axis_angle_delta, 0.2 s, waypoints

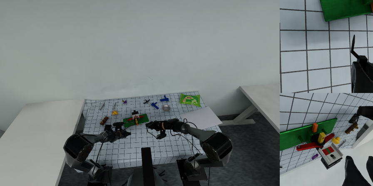R 254 -50 203, 34 70 -63, -40 71 58, 22. L 247 133 88, 40 -29 -87, -8 -96 28, 9. Camera -113 7 984, 66 -1 -75, -5 -100 -3

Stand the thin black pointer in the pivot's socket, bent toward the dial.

right position: 0.0 0.0 0.0; rotation: -0.32 -0.65 -0.69 0.9; gripper: 2.1
left position: 0.0 -3.8 2.2; rotation: -0.04 -0.54 -0.84 21.2; gripper: 0.0
